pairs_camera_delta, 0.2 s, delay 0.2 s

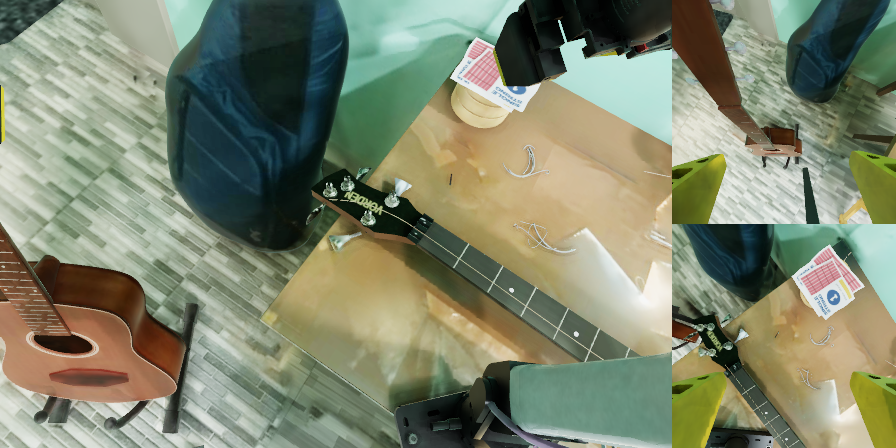R 212 -160 406, -16 6 99, 94 -30 17, 94. L -290 -80 278, -16 -20 97, 98 8 18, 94. Camera 545, 10 -40 -91

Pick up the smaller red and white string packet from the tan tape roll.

R: position x=+17 y=-27 z=+53 rotation rx=-2.8 ry=-1.3 rz=-14.7 | L: position x=+46 y=-27 z=+15 rotation rx=+9.3 ry=-2.8 rz=+10.8
